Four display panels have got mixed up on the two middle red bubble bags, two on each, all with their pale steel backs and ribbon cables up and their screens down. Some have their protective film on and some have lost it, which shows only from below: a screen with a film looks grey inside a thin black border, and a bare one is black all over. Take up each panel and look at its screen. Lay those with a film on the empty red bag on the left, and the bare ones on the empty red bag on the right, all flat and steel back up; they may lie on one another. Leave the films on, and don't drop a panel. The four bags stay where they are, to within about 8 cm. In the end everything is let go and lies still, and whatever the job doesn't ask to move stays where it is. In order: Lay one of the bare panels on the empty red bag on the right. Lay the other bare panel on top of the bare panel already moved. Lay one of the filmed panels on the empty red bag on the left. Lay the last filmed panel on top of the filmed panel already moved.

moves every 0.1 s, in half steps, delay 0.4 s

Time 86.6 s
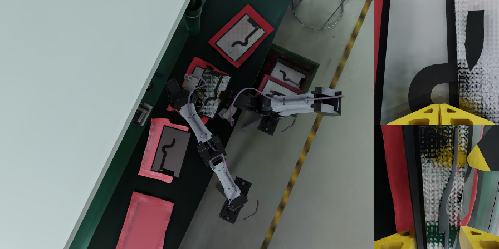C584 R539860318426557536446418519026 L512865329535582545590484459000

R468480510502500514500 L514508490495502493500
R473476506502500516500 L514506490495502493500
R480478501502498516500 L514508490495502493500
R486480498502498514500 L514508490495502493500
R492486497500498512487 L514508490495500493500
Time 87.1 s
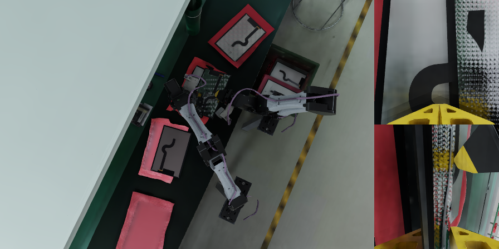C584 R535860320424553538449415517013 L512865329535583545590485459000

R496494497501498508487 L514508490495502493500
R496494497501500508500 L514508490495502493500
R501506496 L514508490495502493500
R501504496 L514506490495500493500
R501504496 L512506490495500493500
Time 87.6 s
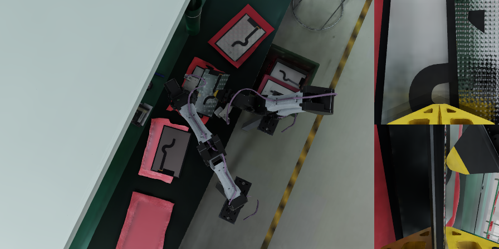C584 R533858321422549539454413516004 L512865329535583544590485459000

R501504496 L512506490495500493500
R501504496 L514506490495500493500
R501504496 L514506490495500493500
L512506490495500495500
L512506490495500495500
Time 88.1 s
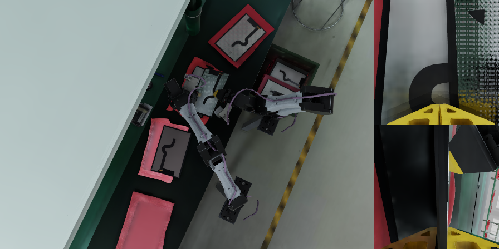C584 R533858321421547539455412516003 L512866329535583544590484459000

L499486490499500494500
R502502498 L488466488501500492500
R505496497 L460442466516498486500
R507488495 L435416446529494480500
R509468495 L423394420535472469500
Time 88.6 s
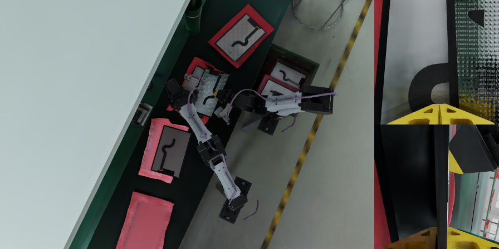C584 R533858321421546539456412515003 L512866329535583544590484459000

R507450495 L410372408535450467500
R500422498493502505498 L406338396544424460540
R490398501488506512498 L406302398557408456540
R483380504460524537498 L420272398571402456529
R481374507437540556498 L428262395579402459505
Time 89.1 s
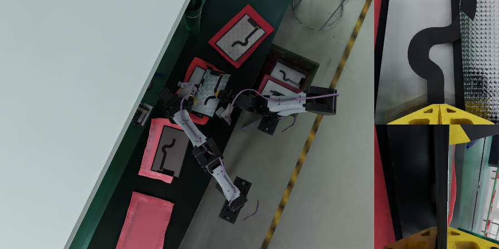C584 R535857320421548539454412516003 L507865318544576548589471464000

R478378513417548569498 L469266394585406460500
R473378518406552577498 L503270395588412462500
R462378525405550581498 L543284411591422469500
R453376530407546584498 L574290418593426473500
R453390530427536574498 L570308435585438484500
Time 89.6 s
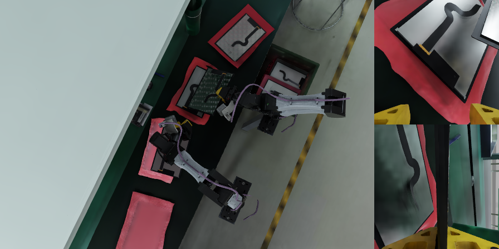C584 R534843319419545538468412535003 L497848287526554580578439516043

R458398522444526565498 L553324453576448495500
R468406514466514552498 L515342480561466509500
R475412508482508544498 L484370496546478517500
R479414507491506537498 L476398497533484521500
R481420505495504532498 L487414494527490522500
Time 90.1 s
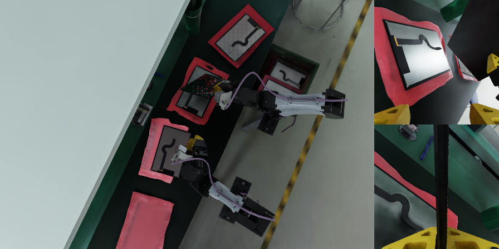C584 R529833323418539542510437577003 L510832269495526597546415525043

R483424506500502528498 L493420495523494523500
R483424506500502526498 L495422495521496525500
R483430506503502525498 L497428495521498525500
R489448505501502520498 L496438497517498523500
R497472504500502512498 L496456499512500518500
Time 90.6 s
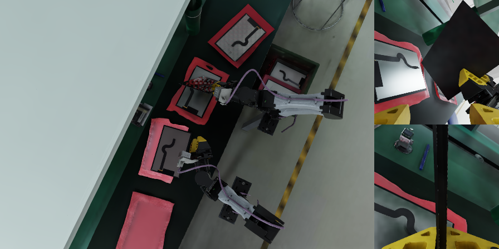C584 R527830323417536542519448583003 L510823268484513598540410518043

R502492502 L498470500508500511500
L498480500505500507500
R502506500 L498486500
R502506500 L498492500
R502506500 L498496500
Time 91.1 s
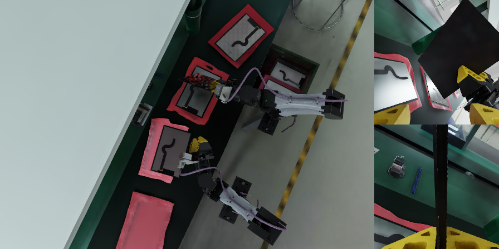C584 R524821324413526543526451583003 L510816267483505598547412512043

R500506500 L498498500
R500506500
R500506500
R500506500
R500506500
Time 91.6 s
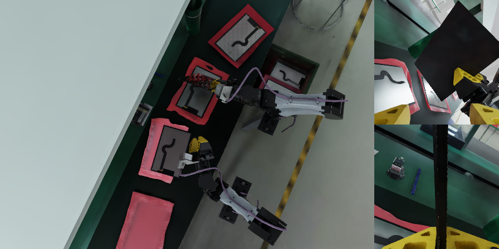C584 R524820324413525543527451583003 L510814267482502598549413511043

R500506500
R500506500
R500506500
R502506500
R502504500
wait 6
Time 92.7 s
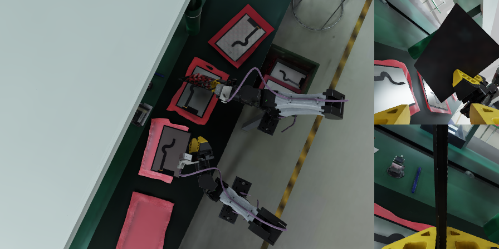C584 R524821324413526543526451583003 L510814267482502598549414511043

R514500518509500495498
R525500536514502490498
R554504572527506478498
R573510595539506467498
R586522607545502456498
R586530605546498448498
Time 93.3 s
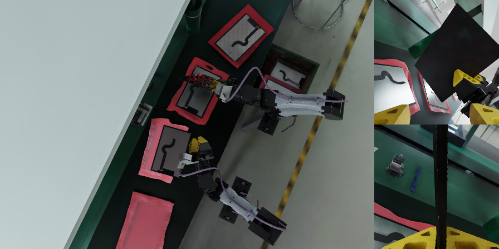C584 R525821326414526544527450583003 L510814267482502598549413511043

R579540598545490442498
R573540593543486441498
R567538595541482441498 L497502524493506507507
R565532596541480443498 L495506548486514512507
R560528600542478445498 L490526600472530528500
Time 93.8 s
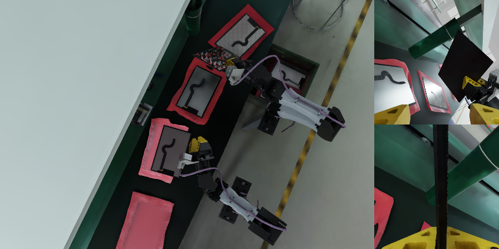C584 R544823352429531563527429565003 L510814267482502598549413511043

R558528605544478446498 L491552636460544539500
R552538600542476449498 L492580656453554548500
R549550598539478451498 L498596655452560556500
R528546569533480466498 L505610646453566560500
R508538544527480482498 L510624641455572562500
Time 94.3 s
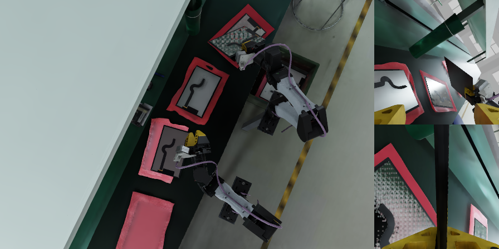C584 R564836375445545570498415552003 L507813277489507599556418512049

R491528521523482493498 L514640629457576562500
R485536506516484498498 L517656620459580561500
R485550494510488499498 L525668596461582557500
R490556488504490501498 L529674579464584555500
R490546488504492501498 L537654540468570542500
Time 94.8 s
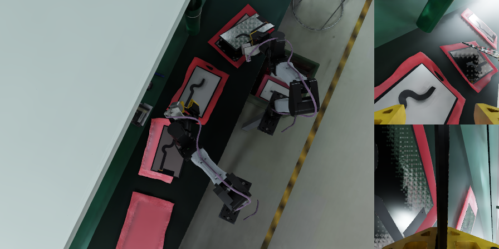C584 R575849391453548574474412541003 L502824312516534593585447505049

R489536490504492501498 L539632510472556528500
R489520490502492498516 L539594481476536513500
R489512490497492495516 L531562478481522505500
R492518485487492492524 L529548480486512500500
R497530481478494487513 L524540487488508496500
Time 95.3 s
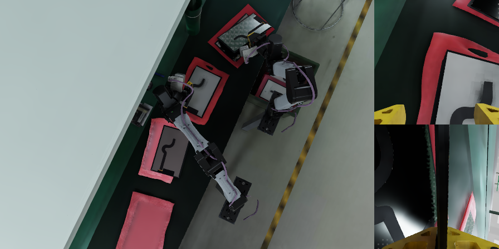C584 R575857392451546574472411536003 L501848336535557575594481471049

R499542476468494481511 L523538491491506495500
R505556466461496476505 L523536491491506495500
R506568458457496476500 L521534495493506495500
R509574451455496473500 L517532496493504495500
R511570449455496475500 L511526495495502495500
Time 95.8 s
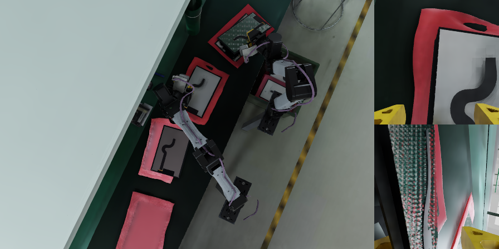C584 R575857393451547574469412536030 L503853334538563568591485462049

R511566449455496475500 L505512497
R512556445464496481500
R515550439470496486500 L498496500
R520544430475496490500 L498494500
R523536426481496493500 L498494500
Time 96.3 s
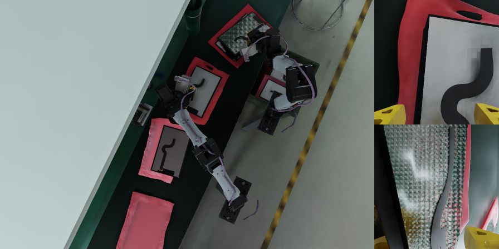C584 R576862392458563565460423549034 L505858333541565564590482461049

R526534421480496495500 L498494500
R528534421480496497500 L498496500
R516534434480494497500 L500496500
R504536444480492499500 L500494500
R498546447478492499500 L500494502
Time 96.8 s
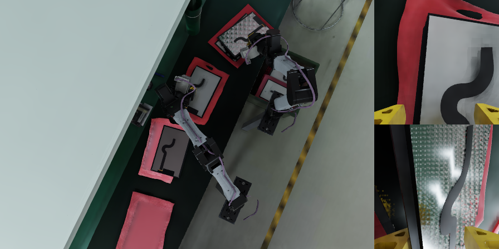C584 R580863387462569562456428554034 L505858333541565564590482461049

R498552447476492499500 L500492502
R498550447476494499500 L499490504
R498550447476494499500 L499492504
R499544453478494499500 L500492502
R499530467482496499500 L500492502
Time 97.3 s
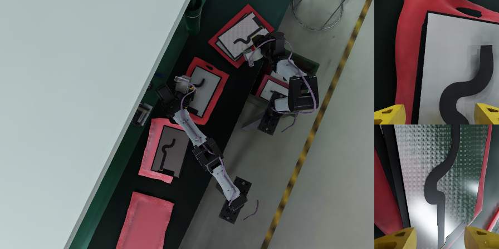C584 R583861385463568564456427552034 L506859333541565563590481461049

R499518482490498501500 L500492502
R499510492 L500492502
R501506496 L500494502
R500504500 L500494502
L500494500
